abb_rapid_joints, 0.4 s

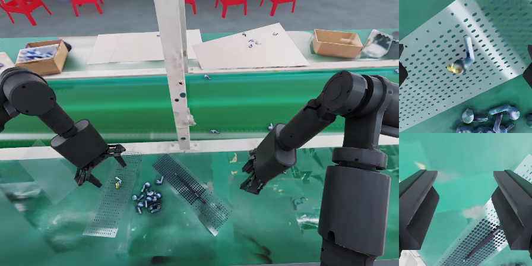R joints -56 114 103 -90 -18 117 94, 527 -169 93, 5 19 -98, -98 21 -1, 39. L joints -137 -88 135 -65 -44 98 -89, 557 239 39, -11 -16 -98, 74 -67 3, 76. Torso joints 124. Base. Camera 308 -44 613, 58 1 -81, 1 -100 -1
T_ROB_R: MoveAbsJ [-56.4,113.6,103.4,-89.8,-17.9,116.8,94.3], vmax, fine, tool0;
T_ROB_R: g_MoveTo 38.7;
T_ROB_L: MoveAbsJ [-136.9,-88.1,134.7,-64.9,-43.8,98.1,-88.6], vmax, fine, tool0;
T_ROB_L: g_MoveTo 75.9;
Set_torso [124.0];
Set_base [0.0,0.0,0.0];

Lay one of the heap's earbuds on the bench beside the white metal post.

T_ROB_R: g_MoveTo 40.0;
T_ROB_L: MoveAbsJ [-138.8,-85.6,140.5,-64.6,-49.3,94.8,-43.4], vmax, fine, tool0;
T_ROB_L: g_MoveTo 77.6;
